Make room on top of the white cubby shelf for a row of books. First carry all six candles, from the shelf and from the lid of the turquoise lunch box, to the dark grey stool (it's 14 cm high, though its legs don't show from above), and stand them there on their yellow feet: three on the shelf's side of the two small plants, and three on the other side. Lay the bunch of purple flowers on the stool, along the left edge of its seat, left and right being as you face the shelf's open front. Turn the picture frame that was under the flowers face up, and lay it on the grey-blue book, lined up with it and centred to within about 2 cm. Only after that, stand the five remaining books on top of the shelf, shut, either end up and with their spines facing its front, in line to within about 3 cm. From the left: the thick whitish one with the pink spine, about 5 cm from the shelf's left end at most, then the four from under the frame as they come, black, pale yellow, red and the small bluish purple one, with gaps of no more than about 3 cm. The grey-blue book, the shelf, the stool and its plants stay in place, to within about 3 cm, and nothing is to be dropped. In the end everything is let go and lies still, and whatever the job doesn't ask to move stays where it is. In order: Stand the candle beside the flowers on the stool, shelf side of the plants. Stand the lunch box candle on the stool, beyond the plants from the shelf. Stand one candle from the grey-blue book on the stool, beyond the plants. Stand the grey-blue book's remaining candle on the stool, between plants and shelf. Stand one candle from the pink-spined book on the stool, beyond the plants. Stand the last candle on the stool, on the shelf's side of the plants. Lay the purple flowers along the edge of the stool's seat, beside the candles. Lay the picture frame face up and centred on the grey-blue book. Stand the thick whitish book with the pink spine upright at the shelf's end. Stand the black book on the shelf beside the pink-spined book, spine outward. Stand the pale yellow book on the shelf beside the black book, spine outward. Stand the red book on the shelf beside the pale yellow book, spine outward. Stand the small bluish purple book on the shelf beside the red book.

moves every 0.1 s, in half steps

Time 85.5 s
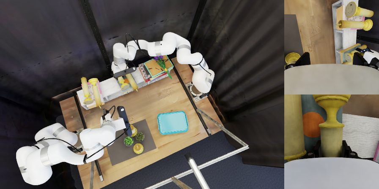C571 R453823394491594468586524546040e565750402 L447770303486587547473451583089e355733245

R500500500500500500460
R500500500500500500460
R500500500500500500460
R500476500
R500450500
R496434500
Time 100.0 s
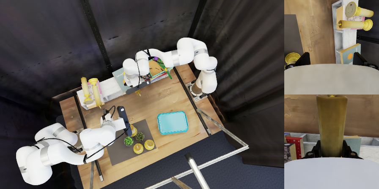C571 R483805370507600494589497545040e585733383 L447770303486587547473451583089e355733245

R516444427473502485490
R517444427472504485490
R518446426472504485490
R517448429472504485490
R518446426472504485490
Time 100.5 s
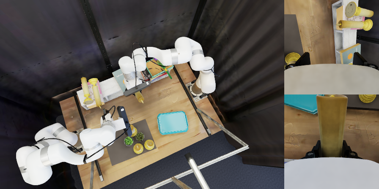C571 R490791349522592466590494543040e580735383 L447770303486587547473451583089e355733245

R516454437475504486490
R515460446478502489490
R506480474489500496490
R499496497
hold
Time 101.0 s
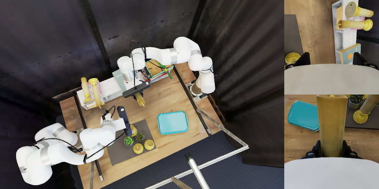C571 R493784340527585455590494543040e578737384 L447770303486587547473451583089e355733245

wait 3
R501510487494500498490e496502500
R505530455480496490490e486510503
R513554417463490484490e471520508
R519568391449490478490e463526513
R527564380440494472490e459532516
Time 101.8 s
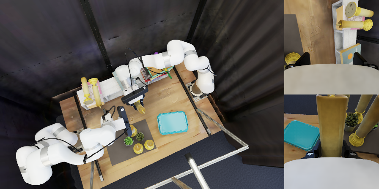C571 R494792324536567436588499548040e573740385 L447770303486587547473451583089e355733245

R528554382439502470490e460534521
R525540396441508469490e463534522
R524526417449510472490e468532522
R517516440464510477490e478524519
R511508466480506486490e487516512
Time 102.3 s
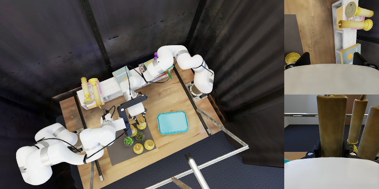C571 R498800298540517410591500540040e564748391 L447770303486587547473451583089e355733245

R508504486491500495490e494508504
hold
hold
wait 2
R501500496
R501502496
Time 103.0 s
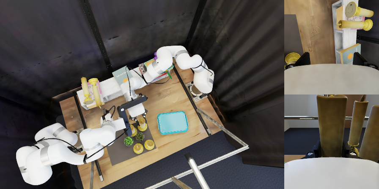C571 R499800297540514409591500541040e564749391 L447770303486587547473451583089e355733245

R502504494
R502506494
R502506494
R502506494
R502504494
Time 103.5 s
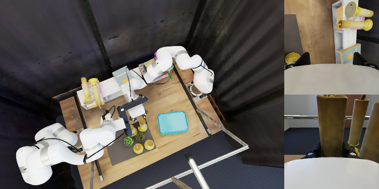C571 R499801296540514409591500541040e563749391 L447770303486587547473451583089e355733245

R503504493
R503506493
R504504495
R503504499
R500506500
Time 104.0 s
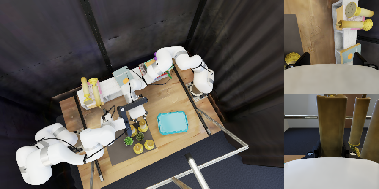C571 R499802295540514409591500541040e563749391 L447770303486587547473451583089e355733245

R500508500
R500508500
R500508500
R501508498
R500500500
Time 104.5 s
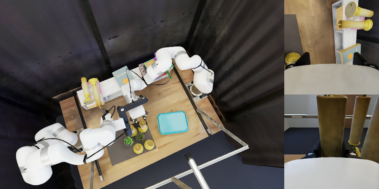C571 R499803295540514410591500541040e563750391 L447770303486587547473451583089e355733245

R500500500
hold
hold
R500502500500500500514
R500502500500500500513
R500500500500500500510
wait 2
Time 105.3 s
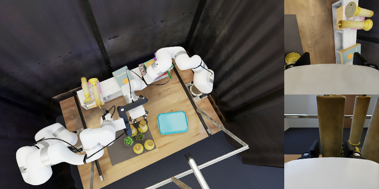C571 R499803295540514410591500541051e563750391 L447770303486587547473451583089e355733245

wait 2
R492484521
R483468538
R473460547
R476460546
R485478528
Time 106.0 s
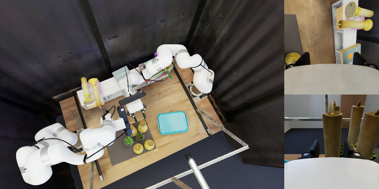C571 R496796303541513410591500541051e564749393 L447770303486587547473451583089e355733245

R492494510
hold
hold
R499496508501502498500e504496501
R499492536507506492500e518484509
R498484577515514484500e538468519
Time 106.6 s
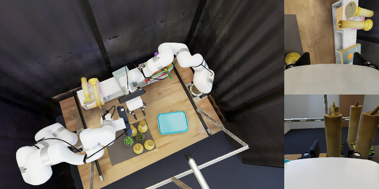C571 R495794310538515409592494538051e567747395 L447770303486587547473451583089e355733245

R499476613518524477500e558452522
R506472640520532471500e577444521
R520470660523538464500e594440513
R536462673519546456500e610440500
R552458675515554455500e619442482
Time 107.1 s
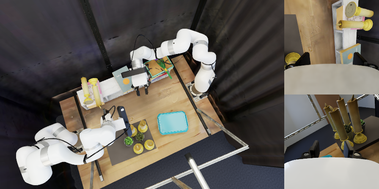C571 R499786344516522404592461507051e586734399 L447770303486587547473451583089e355733245

R569458670510558452500e623450460
R583456657504562452500e618462439
R593456641498566456500e613476419
R601456616489564461500e598490403
R599464588483560466500e575504394
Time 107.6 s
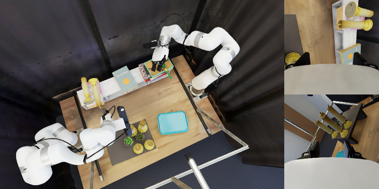C571 R521774384472524407556425464051e616725382 L447770303486587547473451583089e355733245

R591470565480556473500e557514391
R581474546480550479500e539524395
R568480530482542486500e524528404
R551486518484534492500e511528421
R537492510488524493500e503524441
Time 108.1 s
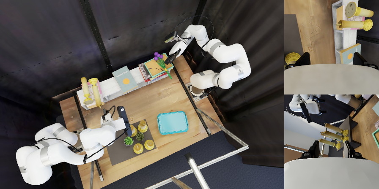C571 R541767396438516423522410463051e625731357 L447770303486587547473451583089e355733245

R522496504493514497500e500514466
R507498503497506501500e501506487
hold
hold
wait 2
R504520529494510498500e491494512
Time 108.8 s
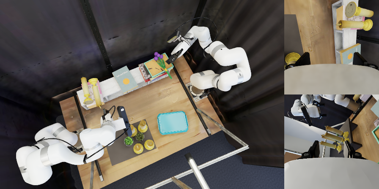C571 R543766396435514426521409464051e625733353 L447770303486587547473451583089e355733245

R518574597477538493500e470480540
R545636648455566489500e456470575
R575668643443578491500e462468599
R581656596446570494500e479476597
R556602543460544497500e496488567
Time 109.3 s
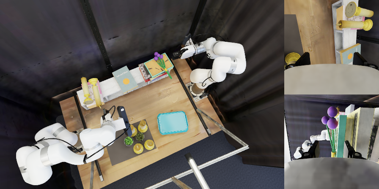C571 R557801427405501470500400495051e617726371 L447770303486587547473451583089e355733245

R522540511483518500500e500496528
R504508501
hold
hold
hold
L499498504e497500501
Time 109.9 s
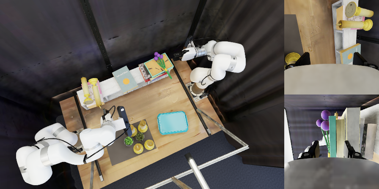C571 R559804428403500475500400500051e617726374 L447770303486587547473451583089e355733245

L492496510499506502500e493498506
L486492520498512506500e487498512
L477490532499514508500e483496517
L471488542498518510500e476496523
L466492549495524513500e471496530
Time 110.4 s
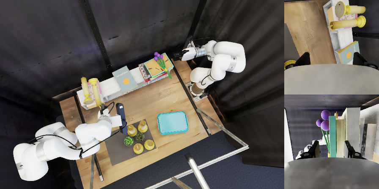C571 R559804428403500475500400499051e617726374 L441767311487587548490451586089e351732250

L461496556492528514500e469496535
L458502563492530516500e467496541
L456508569492532521500e469496546
L455518571489534524500e472496551
L457530571486536525500e472498556
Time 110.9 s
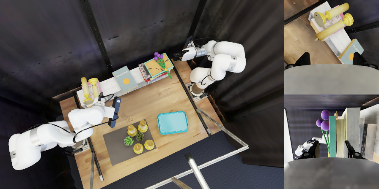C571 R559804428403500475500400499051e617726374 L430769329485587546529459586089e343731262

L458540570485540527500e473500558
L461550567485542528500e479500560
L465558564484540530500e485502561
L469564559483540532500e489502560
L473570554481542531500e494502560
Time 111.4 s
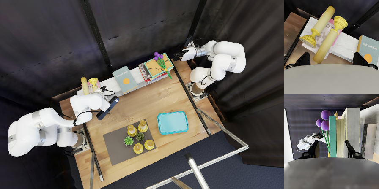C571 R559804428403500475500400499051e617726374 L422780345478588543568482571089e339731276

L476572546481540531500e497504557
L477570538482538530500e501504552
L481568531483536528500e503504546
L484562526484530524500e505504543
L486554518486526520500e505504536
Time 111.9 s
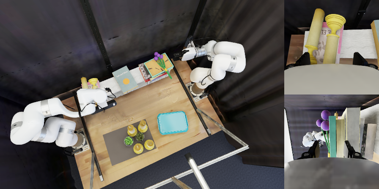C571 R559804428403500475500400499051e617726374 L416797356470587539590513542089e339732289

L490544515489522517500e506504528
L492534510492516514500e505502521
L496520505495510507500e504502512
L500508500e500500504
hold
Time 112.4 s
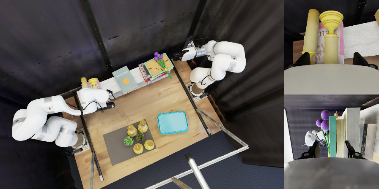C571 R559804428403500475500400499051e617726374 L415804358466586538593524529089e340733293

hold
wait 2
L500500500500500500477
L500500500500500500477
L500500500500500500483
hold
